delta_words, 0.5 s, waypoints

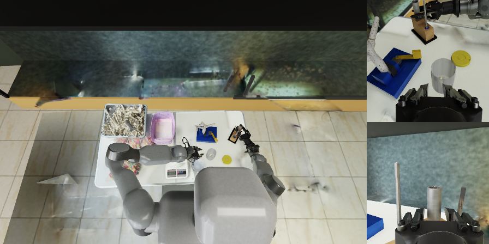R 421 1358 590, -34 13 93, 94 -1 34, 43. L 121 1300 366, 58 76 28, 38 5 -92, 31. Camera 1448, -1 91 42, 100 1 0

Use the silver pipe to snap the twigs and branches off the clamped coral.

R left 2 down 3 near 1 tipaway 0 close 43 L left 112 down 28 away 8 tipaway 2 cw 30 tipleft 10 open 7
